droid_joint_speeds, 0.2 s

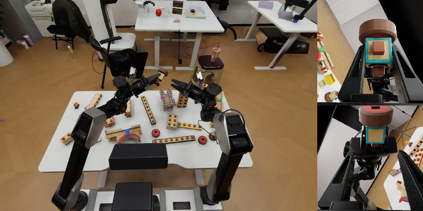R joints 6 110 -63 -62 57 78, 426 -154 333, 47 86 18, 45 -6 -89, 54. L joints -31 135 -108 -44 -33 -74, 462 -80 346, 42 -87 27, -49 3 87, 31. Camera -86 -54 804, 62 -4 -78, -4 -100 1

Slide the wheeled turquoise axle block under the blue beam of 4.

[-0.01, -0.01, 0.01, 0.00, -0.01, 0.00, 0.44, 0.00, 0.02, -0.03, 0.00, 0.00, 0.00, 1.00]
